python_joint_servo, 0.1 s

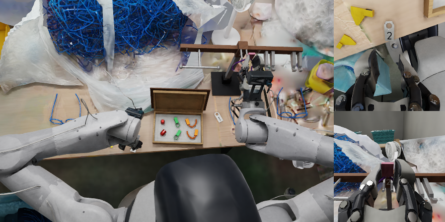R joints -136 41 122 -129 55 47 -66, 527 -218 346, 97 1 25, 2 -100 -5, 21. L joints -10 -32 20 -129 -19 49 -67, 279 196 81, -2 0 -100, -27 -96 0, 35. Camera 45 54 1144, 34 0 -94, 2 -100 0
right.servo_j([-2.372, 0.719, 2.124, -2.247, 0.962, 0.817, -1.158])
right.gripper.move(0.021)
left.servo_j([-0.178, -0.566, 0.345, -2.252, -0.328, 0.859, -1.177])
left.gripper.move(0.035)

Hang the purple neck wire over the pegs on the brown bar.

right.servo_j([-2.378, 0.731, 2.114, -2.232, 0.946, 0.802, -1.155])
right.gripper.move(0.000)
left.gripper.move(0.036)
